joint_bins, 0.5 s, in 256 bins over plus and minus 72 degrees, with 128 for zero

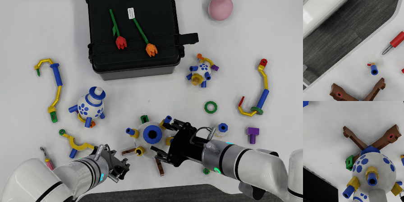R joints 31 86 -155 -109 18 31 -145, 297 -6 177, 36 61 -70, -86 50 -1, 52. L joints -13 -112 124 109 -23 -81 -189, 267 100 117, 25 -24 -94, 61 79 -4, 28. Camera 160 27 977, 27 -1 -96, -5 -100 0

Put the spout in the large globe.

128 128 128 128 128 128 128 216 120 124 134 122 131 120 117 122
